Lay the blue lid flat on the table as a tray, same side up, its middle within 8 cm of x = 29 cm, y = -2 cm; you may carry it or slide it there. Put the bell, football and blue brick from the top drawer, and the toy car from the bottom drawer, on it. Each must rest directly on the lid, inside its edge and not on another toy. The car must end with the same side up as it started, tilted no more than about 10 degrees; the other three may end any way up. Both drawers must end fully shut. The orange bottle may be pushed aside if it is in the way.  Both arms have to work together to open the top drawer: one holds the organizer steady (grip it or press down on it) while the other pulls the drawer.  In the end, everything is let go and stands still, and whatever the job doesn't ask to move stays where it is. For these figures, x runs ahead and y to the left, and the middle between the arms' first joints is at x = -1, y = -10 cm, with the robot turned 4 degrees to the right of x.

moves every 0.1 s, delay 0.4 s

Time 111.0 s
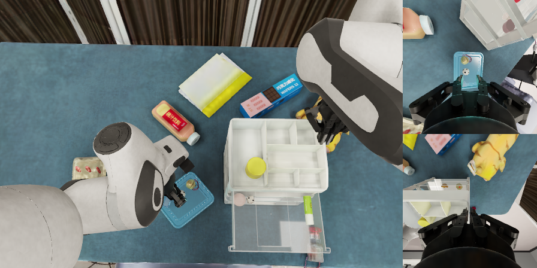C569 R567657305500594465600499498005e555551217 L484696282523597488564476427036e437550220

L550449480492484515500
L549463480495485514500
L546473480497486512500
L542480482499487511500
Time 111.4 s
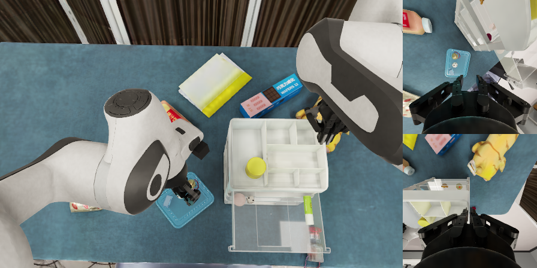C569 R567657305500594465600499498005e555551217 L491674277517596476575472440036e431548206

L529487489500491508500
L530490489501491507500
L533492488502490507500
L539492485503488508500
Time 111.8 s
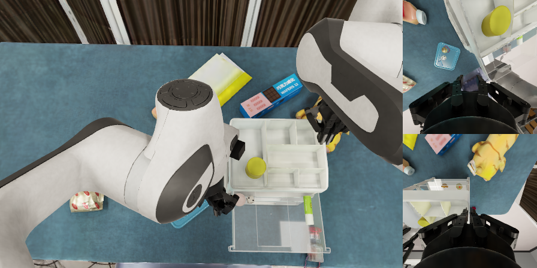C569 R567657305500594465600499498005e555551217 L506662268508596473587480454036e432549201

L533494488502492507500
L537495487503492506500
L539498486504490506500
L544499484505488506500
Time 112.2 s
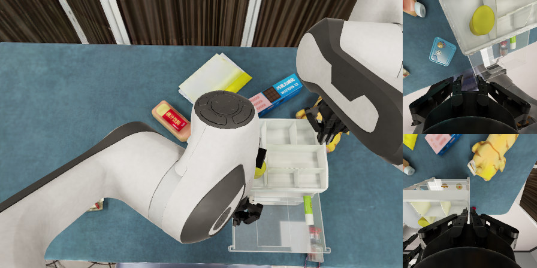C569 R567657305500594465600499498005e555551217 L514659263505597475592486464036e433549200

L538501489504492504500
L542505488505492503500
L545510488506491502500
L550513485507489502500
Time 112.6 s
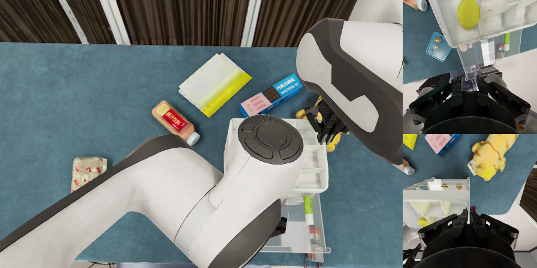C569 R567657305500594465600499498005e555551217 L523656255500598481597495476036e434549198

L543512488505492501500
L544508483505492500500
L545503482505492499500
L542501483505493499500
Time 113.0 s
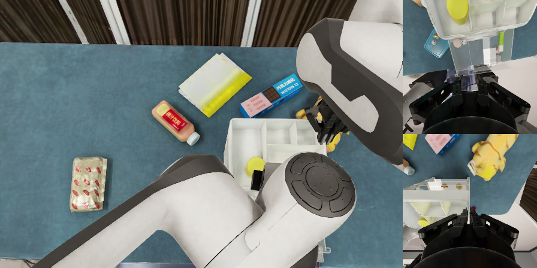C569 R567657305500594465600499498005e555551217 L530656251499599488599499484036e436549198

L544512486505494499500
L546524490505496499500
L541526495503497498500
L537535490500499498500
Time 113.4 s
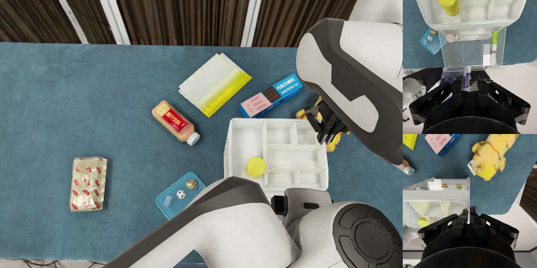C569 R567657305500594465600499498005e555551217 L539658244498600496600501493036e439549199

L533540486499500498500
L527533487
L527530502501500498500
L527527519504500498500
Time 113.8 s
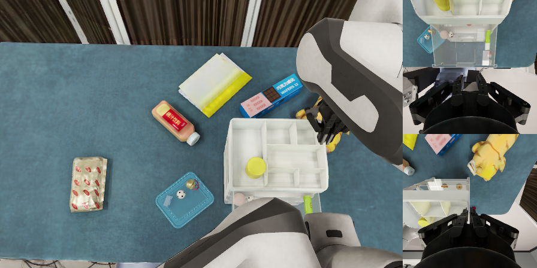C569 R567657305500594465600499498005e555551217 L546661241498600505600502498036e442550203

L524521532506500498500
L521517536506500498500
L518513541507500498500
L517511544508500498500
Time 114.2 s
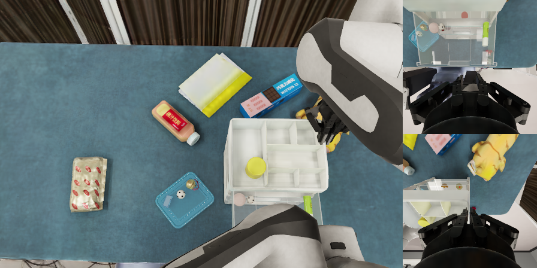C569 R567657305500594465600499498005e555551217 L550669239498600509600502498036e447551210

L517510547509500498500
L517511546509500498500
L517511534505500498500
L517511529504500498500
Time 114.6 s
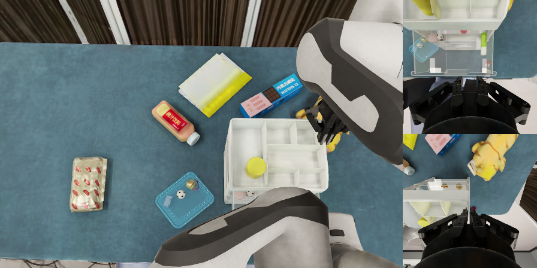C569 R568657305500594466600499498005e555551217 L551672250498598519600502498036e450552216

L516511525504500498500
L516511519503500498500
L517511518
L518511517501500498500
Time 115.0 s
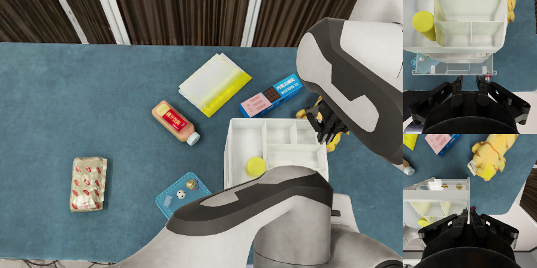C569 R568657305500594466600499498005e555551217 L551672263499595530600502499036e452553220

L518512517
L517511516
L515511514500500498500
L513510513
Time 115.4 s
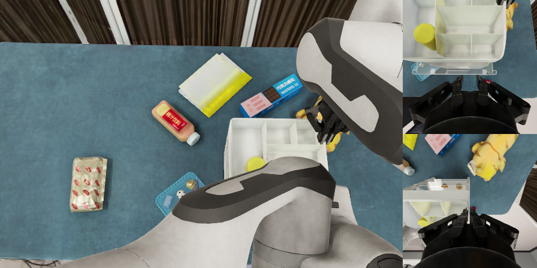C569 R568657305500594466600499498005e555551217 L551672268499594535600502499036e452553222

L512509512501501498500
L511509512
L511509510
L511509508
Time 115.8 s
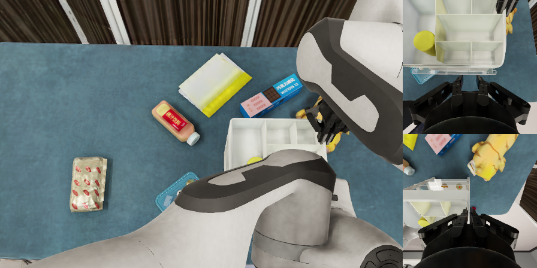C569 R568657305500594466600499498005e555551217 L551672272499593536600502499036e453554223

L512510506
L512510505
L512510505
L512510505
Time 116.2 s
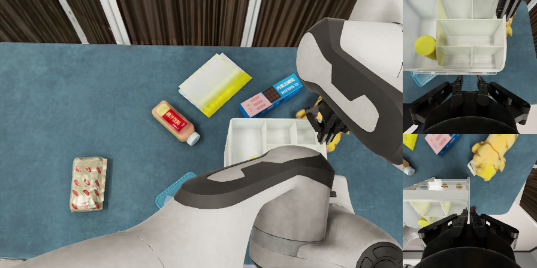C569 R568657305500594466600499498005e555551217 L551672274499593538600501499036e453554224

L512510504
L510508502
L508506501
L504503500
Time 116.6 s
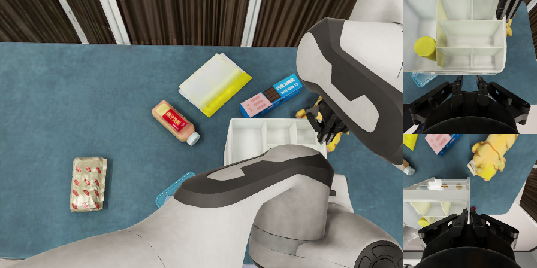C569 R568657305500594466600499498005e555551217 L551672275500592538600501499036e453554224

L501499500
L499497500
L498496500
L498496500
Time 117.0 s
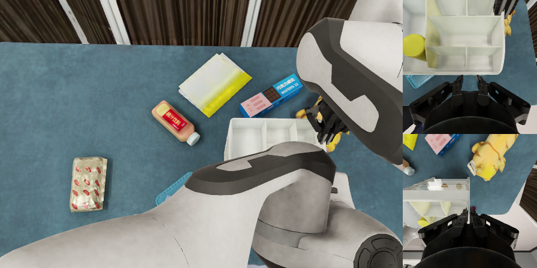C569 R568657305500594466600499498005e555551217 L554675275501593537600500498036e455555227

L498496500
L498496500
L497496500
L497496500
L497496500
L496500489
L495505478
L488516472500501497500
L480526469498502495500
L475537473498502493500
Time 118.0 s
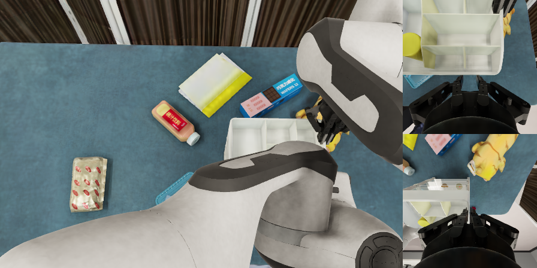C569 R568657305500594466600499498005e555551217 L555675275501593536600500498036e456556228

L472543479498501492500
L475542485499500493500
L481536489499500495500
L489530491499500497500
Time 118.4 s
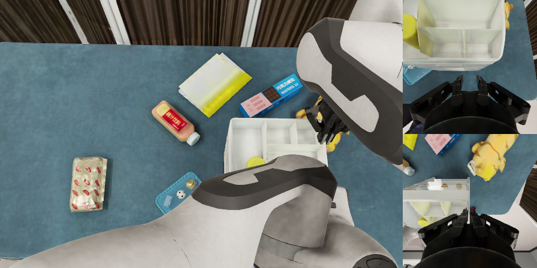C569 R568657305500594466600499498005e555551217 L554679269505593536600496497036e456555226

L496524493
L500522494499499499500
L501521495e524506487
L500521496500498500500
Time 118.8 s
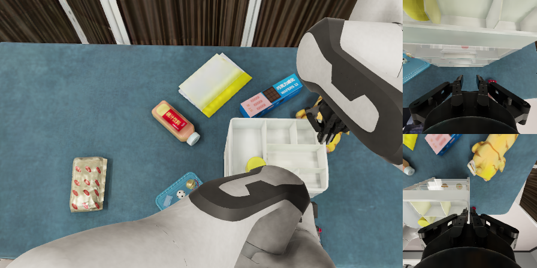C569 R568657305500594466600499498005e555551217 L547689266512592538599489497036e455555227

L499523495501497500500
L498525495501497501500e537511461
L495530497504496502500e546517447
L493533501506496503500e552524435
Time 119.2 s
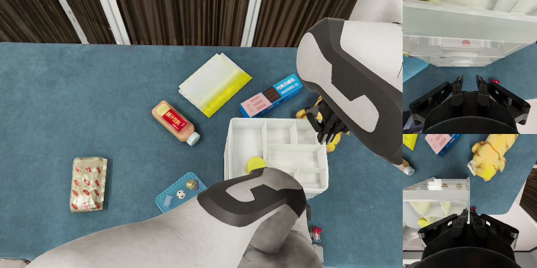C569 R568657305500594466600499498005e555551217 L546692266514591539599487495036e458556225

L493531504507496503500e548525440
L493528507509497504500e546528439
L494524510510498504500
L494522510510499504500
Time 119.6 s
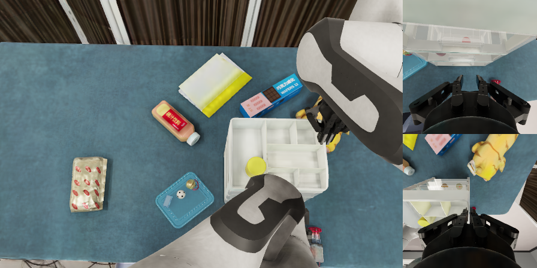C569 R568657305500594466600499498005e555551217 L546695265513590541599487496036e464557216

L493520511508498504500
L492518512507497503500
L492517511507497503500e524527463
L493515511507497502500e523528462
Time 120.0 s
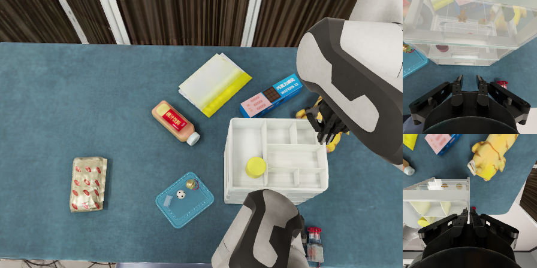C569 R568657305500594466600499498005e555551217 L544700265510587548599490497036e473562202

L493514509506498503500
L494512508505500503500
L495510508504500502500e513517481
L496507508
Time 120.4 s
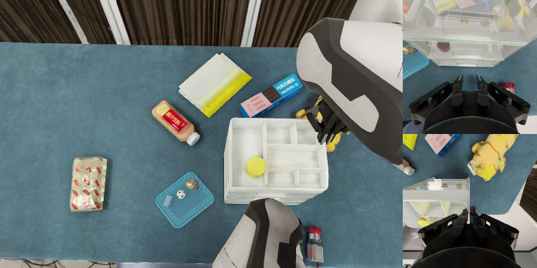C569 R568657305500594465600499498005e555551217 L543703266508585553600492498036e478566194

L496506508
L496506507
L496506505
L497505503
